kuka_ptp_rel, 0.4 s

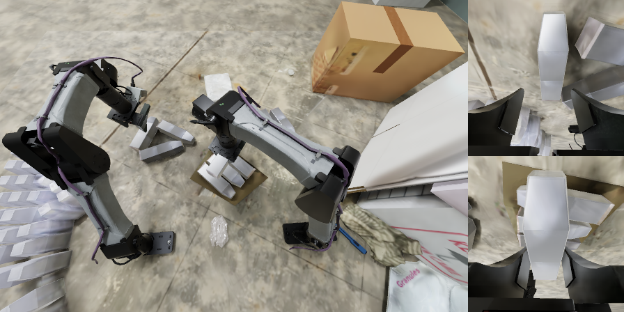R joints 46 125 118 -81 7 80, 286 6 128, 12 -5 -99, -56 -83 -2, 49. L joints 8 139 134 -78 1 27, 460 389 91, 13 0 -99, -31 -95 -4, 83. Camera 96 -5 613, 37 -5 -93, -6 -100 3

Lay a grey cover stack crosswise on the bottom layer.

R: PTP_REL {A1 1.67, A2 -0.38, A3 -1.58, A4 0.72, A5 0.50, A6 5.47}
R: GRIP(35.7)
L: PTP_REL {A1 0.02, A2 0.19, A3 0.30, A4 -0.36, A5 0.05, A6 -0.13}
L: GRIP(83.3)
